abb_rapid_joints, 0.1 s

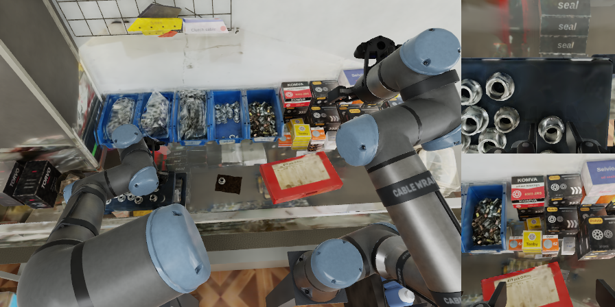R joints -73 -53 -113 -77 81 17, 371 -343 410, 47 -1 -88, -3 -100 0, 87. L joints -68 -76 -144 -51 90 23, 327 264 60, 0 -1 -100, -2 -100 1, 33. Camera -133 5 964, 54 -3 -84, -6 -100 -1
T_ROB_R: MoveAbsJ [-72.7,-53.1,-112.6,-77.3,81.2,16.8], vmax, fine, tool0;
T_ROB_R: g_MoveTo 87.3;
T_ROB_L: MoveAbsJ [-67.7,-75.7,-143.6,-50.8,89.9,23.2], vmax, fine, tool0;
T_ROB_L: g_MoveTo 32.8;

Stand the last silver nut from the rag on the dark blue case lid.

T_ROB_L: MoveAbsJ [-67.8,-74.9,-142.9,-52.4,89.9,23.2], vmax, fine, tool0;
T_ROB_L: g_MoveTo 32.5;
